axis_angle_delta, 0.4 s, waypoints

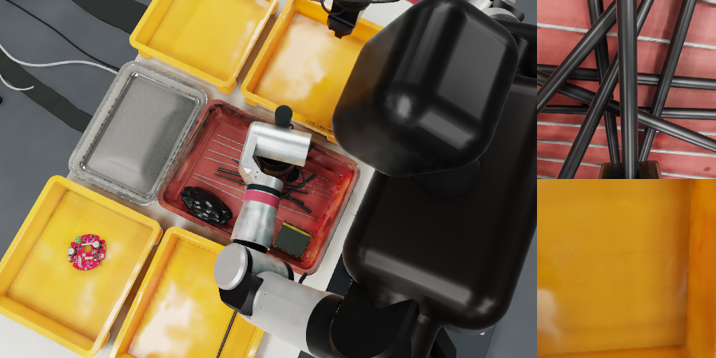R 252 -424 156, -1 -3 -100, -9 -100 3, 45. L 261 -38 51, 0 1 -100, 97 22 0, 7. Camera 166 204 1104, 9 -20 -97, -91 -42 0

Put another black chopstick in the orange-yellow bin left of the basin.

left position: 0.2 0.1 6.4; rotation: -0.42 -0.64 0.65 0.3; gripper: 0.0
